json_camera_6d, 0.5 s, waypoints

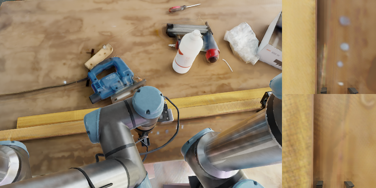R 489 85 802, -6 41 91, 15 91 -39, 30. L 0 141 747, -6 41 91, 16 90 -39, 30. Camera 755, 6 -41 -91
{"right": {"position": [0.489, 0.085, 0.802], "rotation": [0.986, -0.115, 0.120, 0.153, 0.906, -0.394], "gripper": 0.030}, "left": {"position": [0.000, 0.141, 0.747], "rotation": [0.985, -0.122, 0.122, 0.161, 0.905, -0.394], "gripper": 0.030}}

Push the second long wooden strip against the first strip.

{"right": {"position": [0.483, 0.063, 0.779], "rotation": [0.986, -0.115, 0.118, 0.153, 0.906, -0.396], "gripper": 0.030}, "left": {"position": [0.000, 0.125, 0.723], "rotation": [0.989, -0.103, 0.103, 0.137, 0.905, -0.404], "gripper": 0.030}}
